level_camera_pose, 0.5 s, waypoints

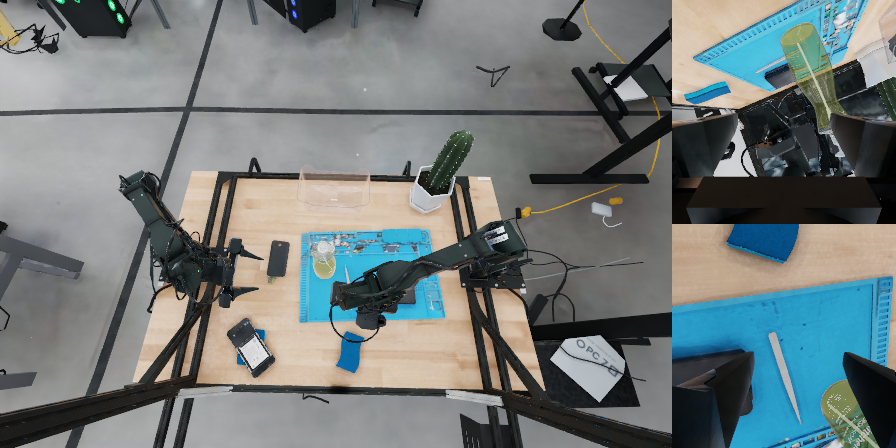R 67 823 116, -27 96 -6, -96 -26 10, 60. L -218 773 189, 89 45 2, 16 -37 92, 80. Camera 929, 1 91 41, 100 -1 0
R517706279473596494404474510060 L445693297589545502516463592080

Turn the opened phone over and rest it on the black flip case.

R516696275441576473424459550080 L438704272555584506553460575080
